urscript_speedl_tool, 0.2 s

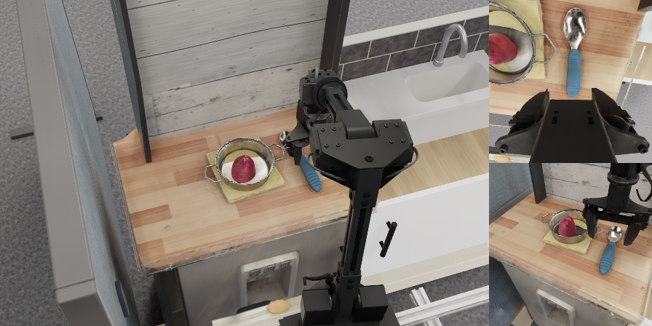R 110 820 626, 0 100 0, 90 1 43, 49. Camera 897, 0 81 59, 100 0 0

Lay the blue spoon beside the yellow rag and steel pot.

speedl(in_tool([0.004, -0.002, 0.003, 0.00, 0.00, 0.00]), a=5)
rq_move(5)
